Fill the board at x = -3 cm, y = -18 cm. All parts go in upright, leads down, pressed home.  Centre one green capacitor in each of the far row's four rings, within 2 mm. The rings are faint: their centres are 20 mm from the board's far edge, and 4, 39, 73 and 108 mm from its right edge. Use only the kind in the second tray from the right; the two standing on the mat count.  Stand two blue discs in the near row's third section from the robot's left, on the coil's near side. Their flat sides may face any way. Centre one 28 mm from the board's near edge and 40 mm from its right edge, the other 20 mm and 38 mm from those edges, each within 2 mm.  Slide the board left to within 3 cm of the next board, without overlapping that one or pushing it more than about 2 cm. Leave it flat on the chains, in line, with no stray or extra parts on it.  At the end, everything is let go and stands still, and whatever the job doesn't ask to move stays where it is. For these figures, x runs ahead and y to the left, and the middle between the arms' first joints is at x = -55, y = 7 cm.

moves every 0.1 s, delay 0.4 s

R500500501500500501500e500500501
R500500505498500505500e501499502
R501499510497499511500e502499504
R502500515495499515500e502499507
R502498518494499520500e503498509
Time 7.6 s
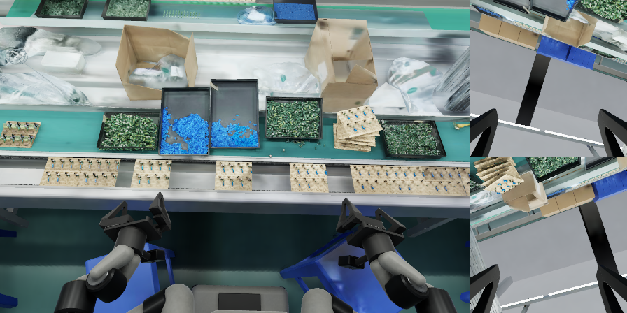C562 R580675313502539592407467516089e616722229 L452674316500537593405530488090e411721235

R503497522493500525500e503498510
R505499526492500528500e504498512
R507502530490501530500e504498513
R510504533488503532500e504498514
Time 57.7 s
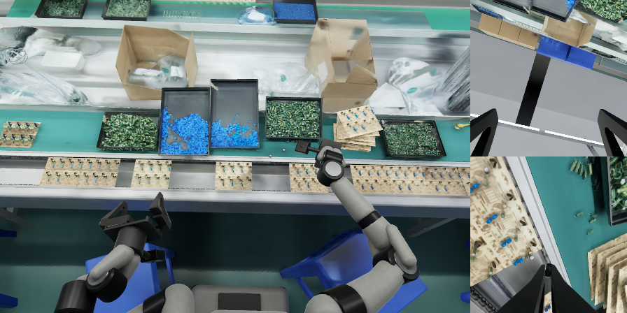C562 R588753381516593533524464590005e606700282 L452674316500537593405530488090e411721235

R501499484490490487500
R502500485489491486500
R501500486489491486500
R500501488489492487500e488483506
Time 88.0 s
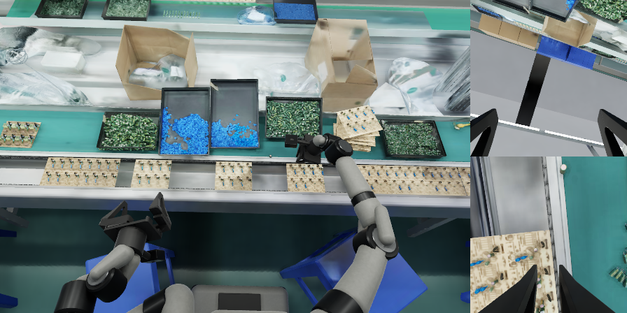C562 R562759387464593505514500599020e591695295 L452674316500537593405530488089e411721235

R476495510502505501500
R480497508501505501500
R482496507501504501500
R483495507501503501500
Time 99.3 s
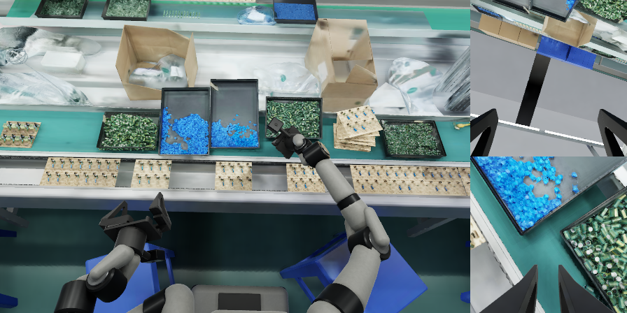C562 R539750400453575547558486581019e591705296 L452674316500537593405530488089e411721235

R470494516505513508500
R474495511503509507500
R469497508503508507500
R471495515506513508500
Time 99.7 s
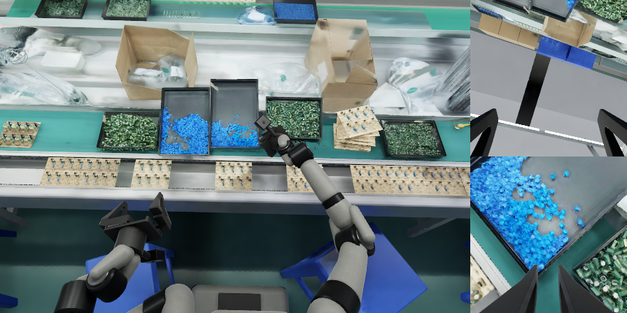C562 R530749406456568559571485569019e584712299 L452674316500537593405530488089e411721235

R477497510504509507500
R472498508504508507500
R475496515506514508500
R469498515506515510500
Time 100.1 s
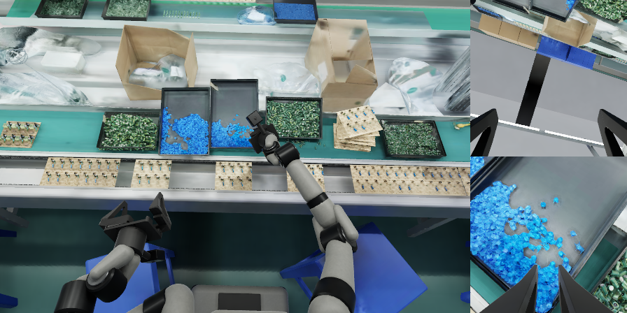C562 R522748413463559572583486553019e575719302 L452674316500537593405530488089e411721235

R466500511506514510500
R481496507504509506500e469515497
R486499506503506504500e472513496
R485502508504506505500
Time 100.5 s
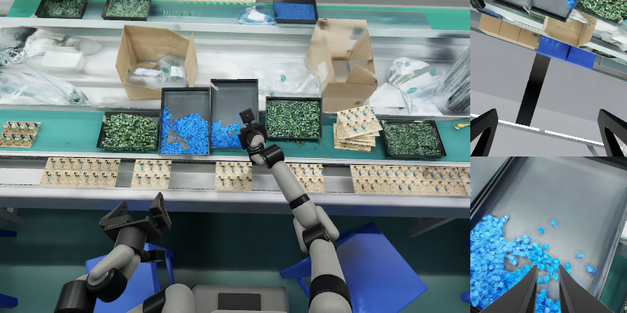C562 R510750418472549583593494535019e561726303 L452674316500537593405530488089e411721235

R481504506503506505500
R485500505503506504500
R494494505503504503500e483503498
R498498502e488507496
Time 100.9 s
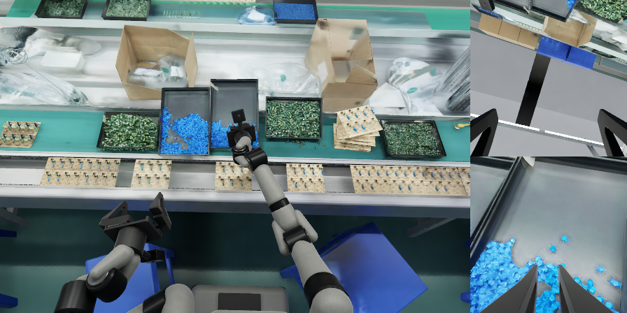C562 R506751421479543588597497525019e551730303 L452674316500537593405530488089e411721235

R498504500
R497504500
R498500502
R498501502e491505497
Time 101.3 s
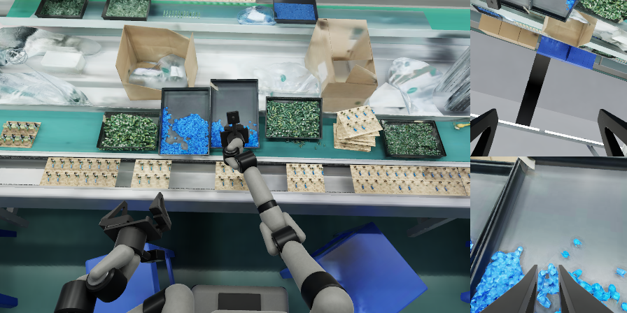C562 R503753422484540590598499518019e544731303 L452674316500537593405530488089e411721235

R499503502e490507495
R497501500
R496495500
R498492502
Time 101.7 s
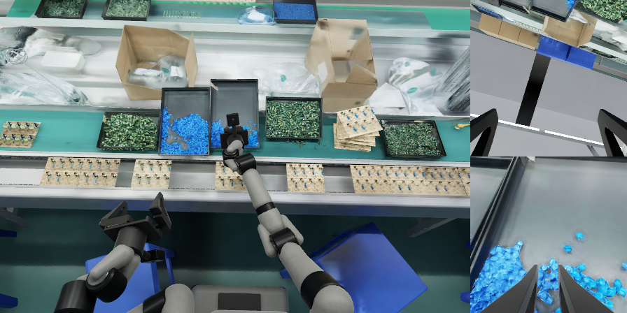C562 R503756423484540590598499518019e542733302 L452674316500537593405530488089e411721235

R498493502
R499494502
R499493502
R500495501
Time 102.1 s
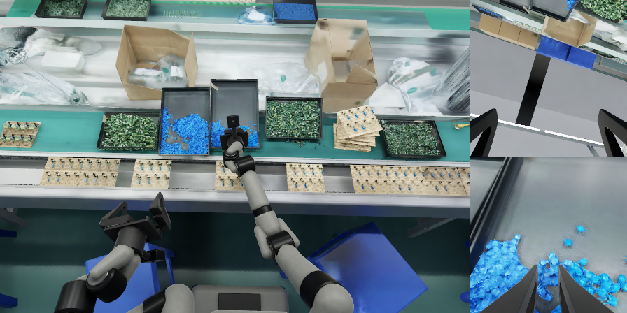C562 R503758422483541590598500518019e540735301 L452674316500537593405530488089e411721235

R500496501
R500497501
hold
hold
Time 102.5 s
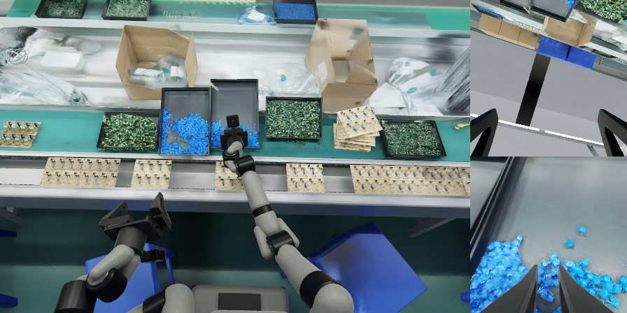C562 R502758422483541590598500519019e540734301 L452674316500537593405530488089e411721235

hold
hold
R500503501
R501506501
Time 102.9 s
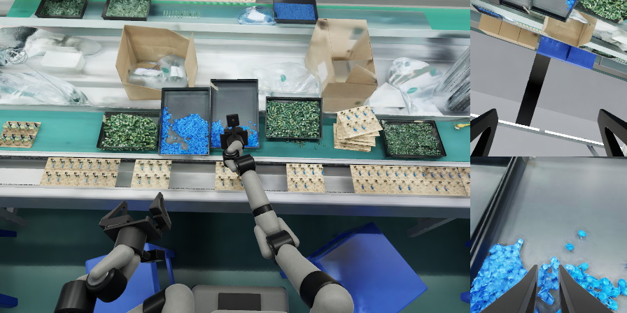C562 R502757422482540590598500519019e540734301 L452674316500537593405530488089e411721235

R501507500
R501508500
R501510500e492505496
R501508499e491506495
R496506497
R496503498
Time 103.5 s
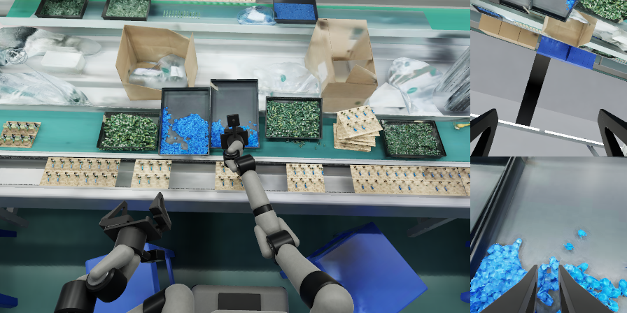C562 R502758423482540590598501519019e540734301 L452674316500537593405530488089e411721235

R499502499
hold
R499502499
R499502499
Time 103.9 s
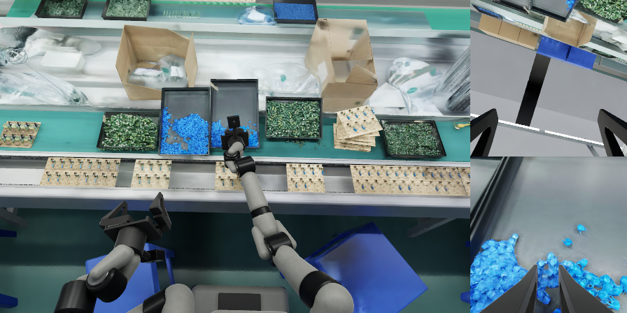C562 R503759423482540590598500519019e538735300 L452674316500537593405530488089e411721235

hold
hold
hold
hold
hold
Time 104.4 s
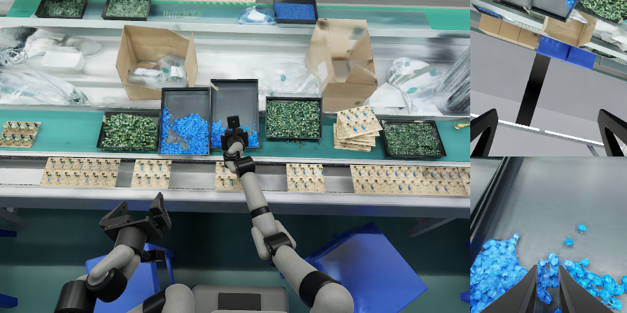C562 R503760423482540590598500519019e538736300 L452674316500537593405530488089e411721235

R500500500500500500495
R500500500500500500495
R500500500500500500493
R500500500500500500494
R500500500500500500495
R500500500500500500495
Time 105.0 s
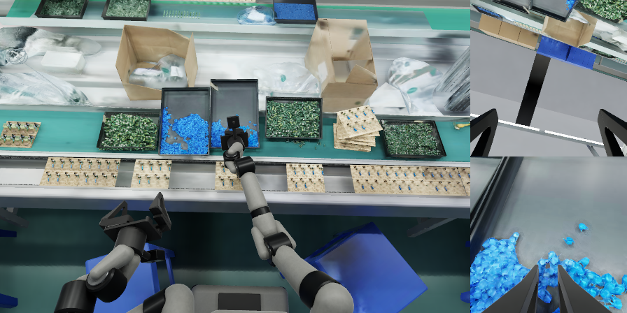C562 R503760423482540590598500519014e538736300 L452674316500537593405530488089e411721235

R501500500500500500495
R500500500500500500495
R500500500500500500495
R500496500500500500506
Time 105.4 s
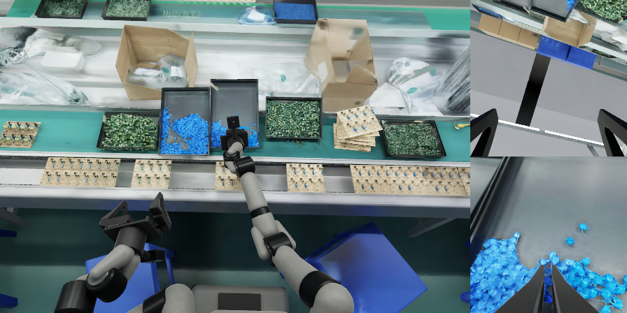C562 R503760423482540590598500519006e538736300 L452674316500537593405530488089e411721235

R500492500
R512481494500496496500
R523473488499491491500
R530480490500489488500
R531494493499488485500e535505500
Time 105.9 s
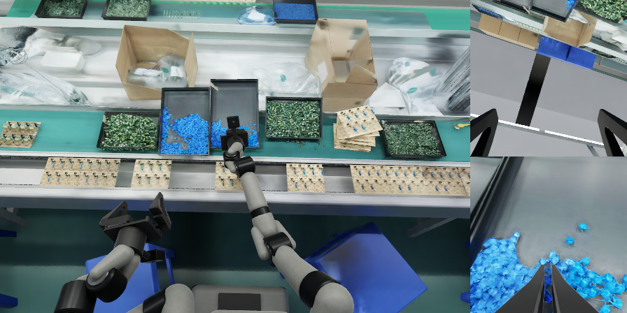C562 R503759423482541590598500519006e540736300 L452674316500537593405530488089e411721235

R526498493498486485500e535499501
R526494495500487485500
R527492495501487485500
R529493494500487484500
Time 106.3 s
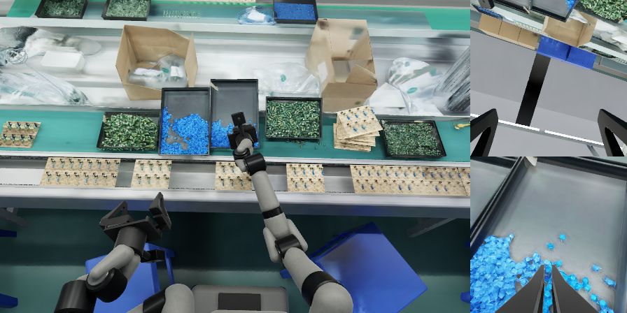C562 R510751418474546585593487535006e551739299 L452674316500537593405530488089e411721235

R532496494500487484500
R532495494500487484500
R532495493500487484500
R531493492501487484500
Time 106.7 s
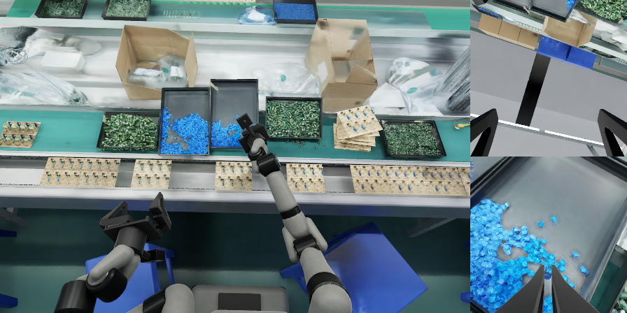C562 R519751414468553578580471553006e565736298 L452674316500537593405530488089e411721235

R531493492501487485500
R532496491500486485500
R532497490500486484500
R532496490500487484500
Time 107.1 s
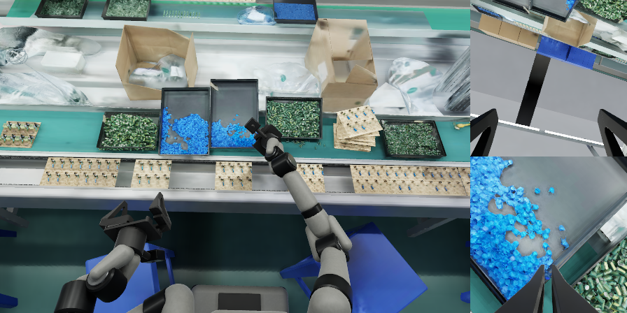C562 R530750410465562571560457567006e580728297 L452674316500537593405530488089e411721235

R530496489500487485500
R529496488500487485500
R529498487500486484500
R528498487500486485500
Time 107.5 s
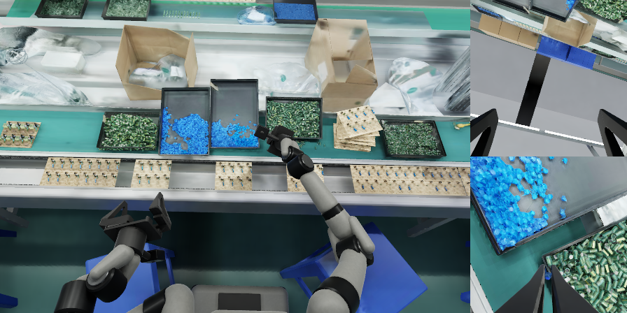C562 R541751406465570562535448578006e591720293 L452674316500537593405530488089e411721235

R528498486500487485500
R527498485500487485500
R525499485499486485500
R525499485499486485500
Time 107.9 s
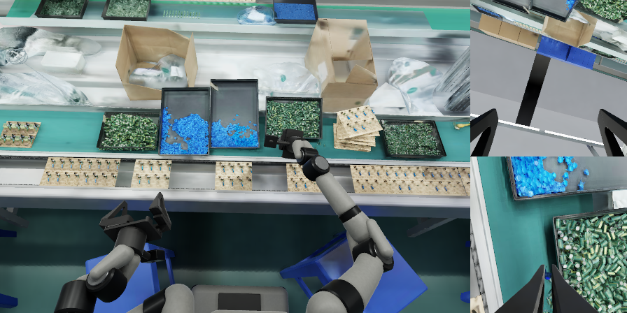C562 R551751400468578555508445583006e599712289 L452674316500537593405530488089e411721235

R524499484499487485500
R524500484499487484500
R523500484500487484500
R520499484500486485500
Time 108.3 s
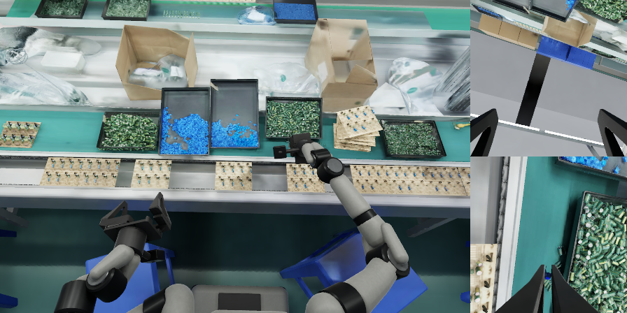C562 R560752393474584548480447582006e604706284 L452674316500537593405530488089e411721235

R519499483499486485500
R518500483499487485500
R516500483499487485500
R515500483499486485500
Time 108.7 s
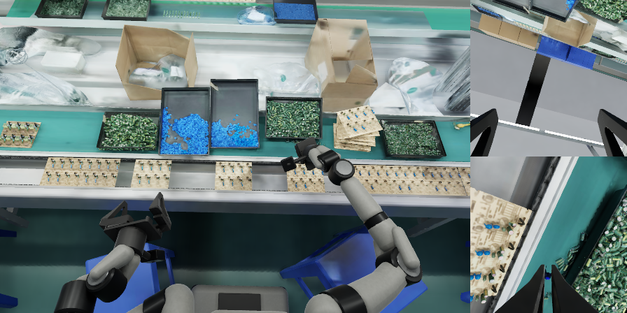C562 R568753387484589543454455577006e607700281 L452674316500537593405530488089e411721235

R514500484499486485500
R514500484499487485500
R511500484499487486500
R511500485499486486500
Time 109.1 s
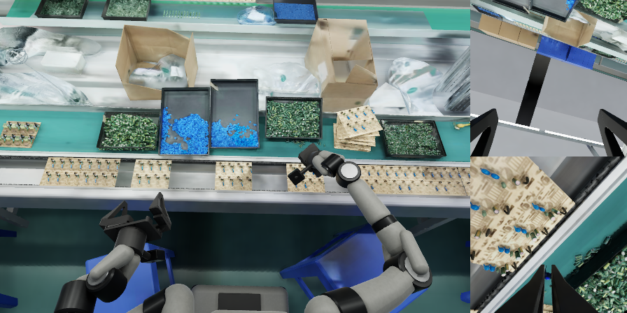C562 R574755379495592538431469566006e609696277 L452674316500537593405530488089e411721235

R510500486500486485500
R509501486500486485500
R507502486499486485500e503499495
R507502487499487485500e503500496
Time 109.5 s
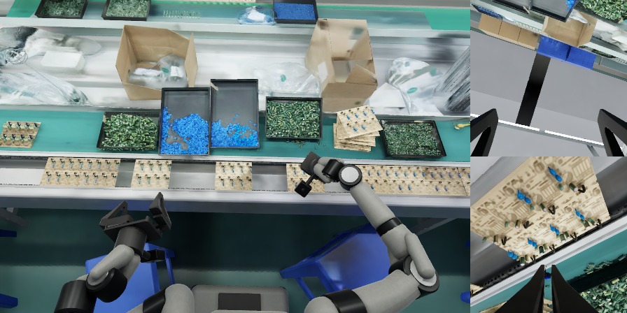C562 R578756373507593537415486551006e611693275 L452674316500537593405530488089e411721235

R506508487499489488500
R506512486498492490500
R505514487498493493500
R502509491499495495500
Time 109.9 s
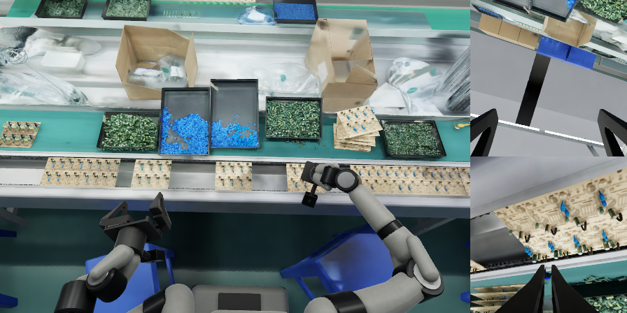C562 R580757368519590539406505533006e611692273 L452674316500537593405530488089e411721235

R502507496500498498500
R500507499
R500509499
R499509500
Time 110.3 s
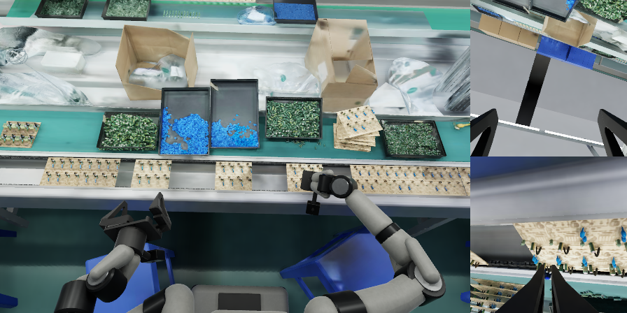C562 R581761364525588540404517524006e612692272 L452674316500537593405530488089e411721235

R499509500
R498508500
R498506500
R498504500
